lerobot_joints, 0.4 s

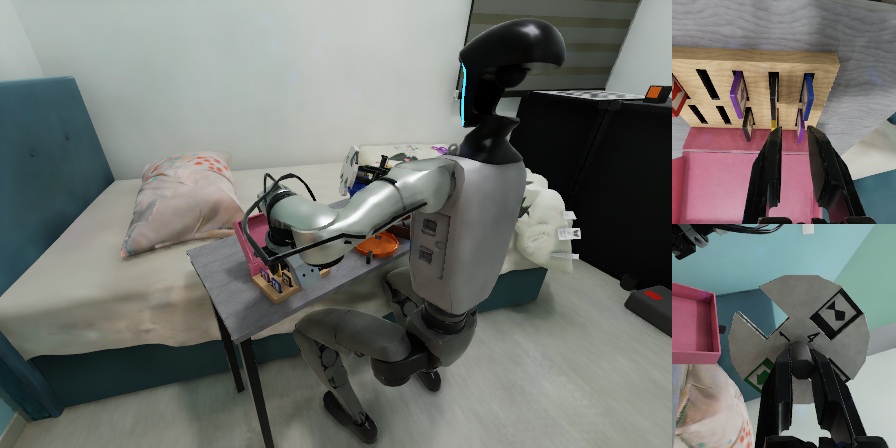R joints -34 -41 36 -22 -31 -23 4, 234 67 326, 23 92 31, -1 -32 95, 15. L joints 0 74 2 -8 73 -63 -27, 223 300 154, 34 1 -94, -10 100 -2, 20. Camera -272 501 563, 70 -51 -49, -59 -81 0
{"right_j1.pos": -33.7, "right_j2.pos": -41.2, "right_j3.pos": 36.1, "right_j4.pos": -21.6, "right_j5.pos": -31.3, "right_j6.pos": -23.1, "right_j7.pos": 4.1, "right_grip.pos": 19, "left_j1.pos": 0.0, "left_j2.pos": 74.0, "left_j3.pos": 1.9, "left_j4.pos": -8.1, "left_j5.pos": 73.4, "left_j6.pos": -63.4, "left_j7.pos": -26.8, "left_grip.pos": 25}

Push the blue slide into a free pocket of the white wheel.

{"right_j1.pos": -33.7, "right_j2.pos": -41.2, "right_j3.pos": 36.1, "right_j4.pos": -21.6, "right_j5.pos": -31.3, "right_j6.pos": -23.1, "right_j7.pos": 4.1, "right_grip.pos": 0, "left_j1.pos": 0.0, "left_j2.pos": 72.7, "left_j3.pos": 0.9, "left_j4.pos": -5.9, "left_j5.pos": 78.6, "left_j6.pos": -63.0, "left_j7.pos": -22.9, "left_grip.pos": 26}
